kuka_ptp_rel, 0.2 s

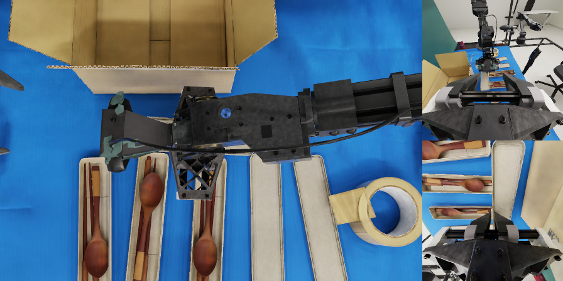R joints 4 29 -11 -3 66 6, -24 31 92, 5 12 -99, 100 -1 5, 2. L joints -8 -60 54 3 25 -3, -33 210 310, -11 -93 -34, -99 12 -1, 60. Camera -135 12 681, 21 -2 -98, 1 -100 2

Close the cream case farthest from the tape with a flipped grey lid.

R: PTP_REL {A1 -0.14, A2 -8.03, A3 8.35, A4 1.88, A5 -8.05, A6 -1.75}
R: GRIP(0.0)
L: GRIP(60.6)
